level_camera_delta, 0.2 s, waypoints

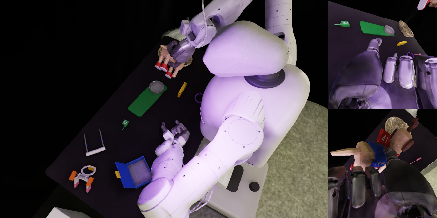R 46 707 722, -45 60 66, 60 -34 73, 58, tips -55 -62 202, -55 -135 202, -26 -77 96, -5 -81 91, 14 -87 80. L 37 921 463, -35 9 93, 91 27 31, 60, tips -49 61 200, -48 131 199, -22 72 103, -2 75 100, 16 82 87. Camera 1045, 0 86 51, 100 0 0

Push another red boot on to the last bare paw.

R500500500500500500484t500500500i500500500m500500500 L504526466490487482503t500501500i500499500
